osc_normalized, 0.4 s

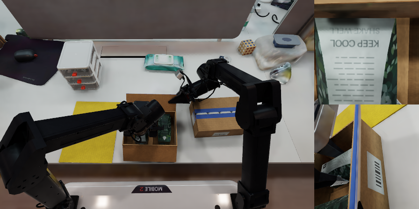R 366 -69 102, -27 90 -34, 76 -2 -65, 4. L 265 52 38, 28 0 -96, -4 -100 -1, 49. Camera 0 -4 704, 50 -1 -86, -1 -100 1

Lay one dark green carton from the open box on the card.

[-0.002, 0.005, 0.010, -0.002, -0.009, 0.001, 1.00, -0.001, 0.005, 0.001, 0.003, 0.000, 0.000, 0.08]
